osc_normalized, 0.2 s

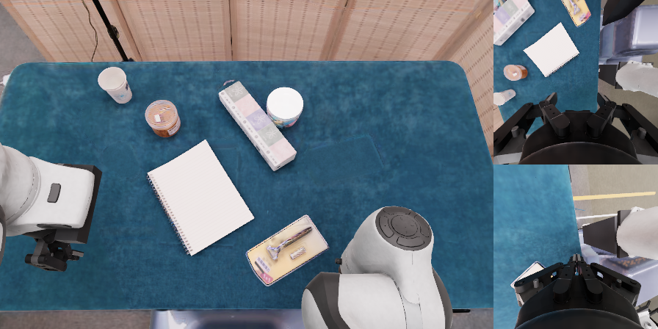R 247 -223 85, -26 -3 -97, -96 12 25, 1. L 325 254 300, -3 0 -100, -100 -1 3, 85. Camera 253 -14 826, 34 2 -94, 6 -100 0

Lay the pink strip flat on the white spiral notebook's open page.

[0.029, 0.040, 0.074, 0.053, 0.000, 0.096, 1.00, 0.000, 0.000, 0.000, 0.000, 0.000, 0.000, -1.00]
